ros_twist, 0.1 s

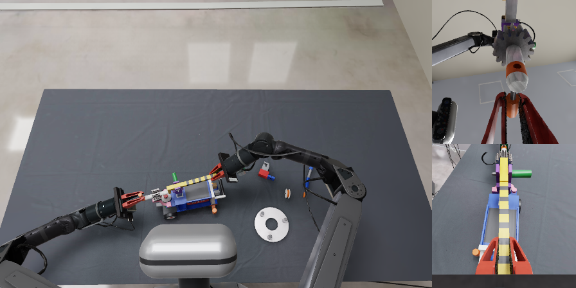R 427 -44 229, -18 68 -71, 97 26 1, 14. L 360 205 227, 25 -93 27, 97 26 -1, 12. Camera 65 -30 1208, 45 -3 -89, -3 -100 2

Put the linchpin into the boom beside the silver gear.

right_twist: {linear: {x: 0.000, y: 0.000, z: 0.000}, angular: {x: 0.00, y: 0.00, z: 0.00}}
right_gripper: {position: 0.000}
left_twist: {linear: {x: 0.003, y: -0.001, z: -0.010}, angular: {x: 0.00, y: 0.00, z: 0.00}}
left_gripper: {position: 0.000}
